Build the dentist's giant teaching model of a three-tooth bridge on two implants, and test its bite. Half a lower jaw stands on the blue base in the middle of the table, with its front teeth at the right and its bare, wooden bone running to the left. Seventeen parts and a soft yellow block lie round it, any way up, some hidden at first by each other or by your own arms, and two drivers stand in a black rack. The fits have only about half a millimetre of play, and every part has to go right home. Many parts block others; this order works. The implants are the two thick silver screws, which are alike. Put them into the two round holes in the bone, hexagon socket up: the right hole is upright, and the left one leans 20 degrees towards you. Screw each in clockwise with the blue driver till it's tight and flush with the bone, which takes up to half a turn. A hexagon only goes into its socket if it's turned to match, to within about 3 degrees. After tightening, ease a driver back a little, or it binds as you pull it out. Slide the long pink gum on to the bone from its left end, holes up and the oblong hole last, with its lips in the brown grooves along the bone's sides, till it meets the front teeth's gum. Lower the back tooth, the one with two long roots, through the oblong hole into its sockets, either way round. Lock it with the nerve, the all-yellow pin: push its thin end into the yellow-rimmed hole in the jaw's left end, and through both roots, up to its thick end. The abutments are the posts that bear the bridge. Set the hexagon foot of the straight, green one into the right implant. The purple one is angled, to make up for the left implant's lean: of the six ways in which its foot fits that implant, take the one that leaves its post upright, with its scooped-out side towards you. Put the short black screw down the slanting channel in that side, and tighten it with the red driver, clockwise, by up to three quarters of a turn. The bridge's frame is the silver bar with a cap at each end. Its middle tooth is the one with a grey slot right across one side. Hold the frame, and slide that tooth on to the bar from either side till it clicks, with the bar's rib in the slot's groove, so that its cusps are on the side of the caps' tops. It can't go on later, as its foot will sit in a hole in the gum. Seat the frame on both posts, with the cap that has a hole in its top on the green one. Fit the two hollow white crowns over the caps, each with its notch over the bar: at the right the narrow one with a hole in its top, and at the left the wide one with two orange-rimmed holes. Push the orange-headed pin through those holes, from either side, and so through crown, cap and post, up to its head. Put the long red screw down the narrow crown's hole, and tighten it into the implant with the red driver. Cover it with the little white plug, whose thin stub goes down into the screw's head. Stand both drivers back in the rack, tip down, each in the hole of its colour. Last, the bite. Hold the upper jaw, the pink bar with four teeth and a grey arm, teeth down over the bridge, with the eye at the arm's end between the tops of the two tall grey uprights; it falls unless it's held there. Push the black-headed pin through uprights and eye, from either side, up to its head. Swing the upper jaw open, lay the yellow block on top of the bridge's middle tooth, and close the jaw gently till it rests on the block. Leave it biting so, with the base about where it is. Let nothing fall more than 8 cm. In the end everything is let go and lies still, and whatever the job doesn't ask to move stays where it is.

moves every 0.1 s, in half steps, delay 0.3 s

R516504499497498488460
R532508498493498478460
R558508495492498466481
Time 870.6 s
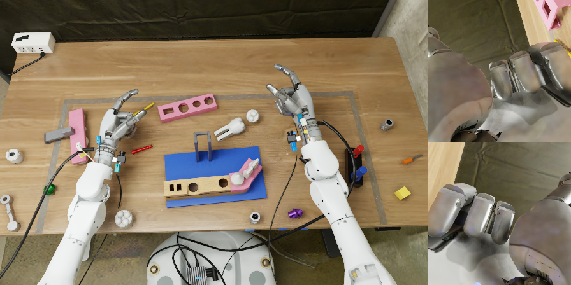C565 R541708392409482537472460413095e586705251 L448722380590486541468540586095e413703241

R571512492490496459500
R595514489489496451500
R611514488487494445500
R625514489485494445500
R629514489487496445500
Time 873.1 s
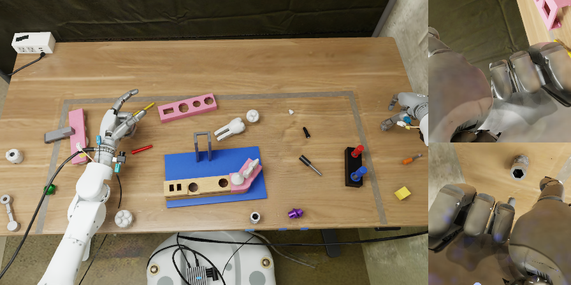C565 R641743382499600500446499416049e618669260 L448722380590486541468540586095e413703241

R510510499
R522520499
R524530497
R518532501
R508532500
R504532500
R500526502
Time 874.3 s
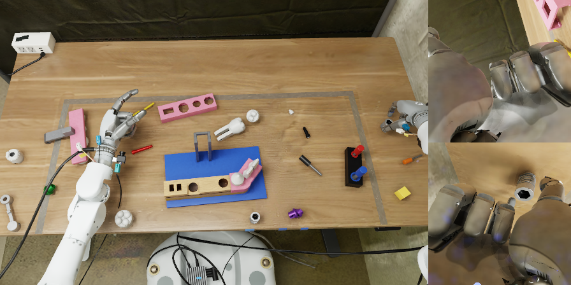C565 R645754382499600500446500416049e613672265 L448722380590486541468540586095e413703241

R500500498500498500480
R502500498500500500480
R502502498500500500480
hold
hold
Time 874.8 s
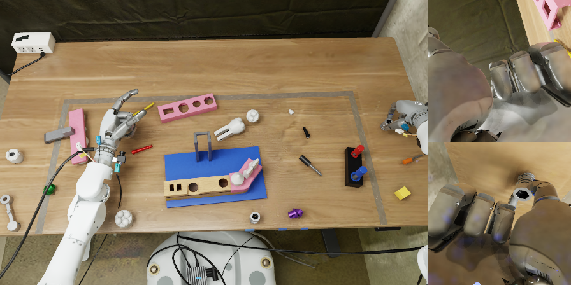C565 R645754382500600500446500416024e613672265 L448722380590486541468540586095e413703241

R502496498
R502492498
R502482500
R500474500
R502460500
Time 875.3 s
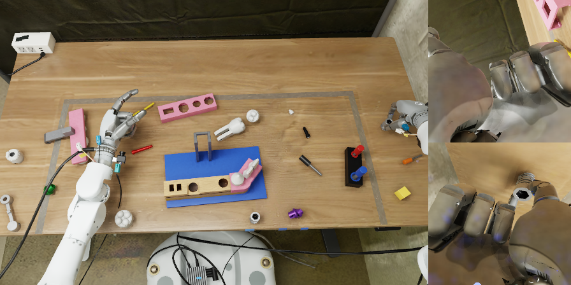C565 R645754382500600500446500416024e614672265 L448722380590486541468540586095e413703241

R502454500
R502468500
R500488500
hold
hold
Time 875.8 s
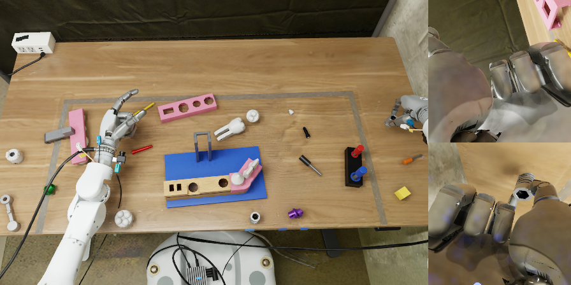C565 R645747382500600500446500416024e616670262 L448722380590486541468540586095e413703241

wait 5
R482478493498490500490 L504492492508506508500
R465460486494480500490 L509484484515510519500
R443440479494472500490 L509478474523514527500
R429432474492468500490 L514474469526518531500
R412428467492462498490 L516478459532522536500
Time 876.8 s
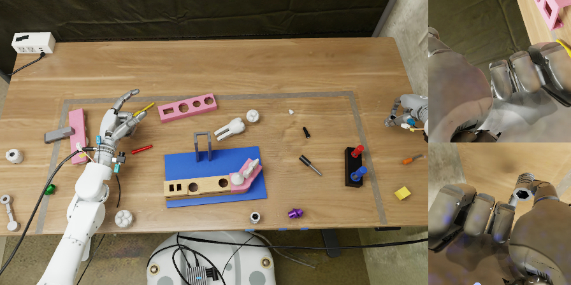C565 R642743381500600498450498413024e618667261 L449721379592488538468536588095e413702242

R400426463492460498490 L521478453536524538500
R392430458494460498490 L523486449536526538500
R388436456496462498490e509486476 L525488445538528536500
R386446454496462496490e505498480 L523494443538528536500
R380454454498464498490 L525496443538528534500
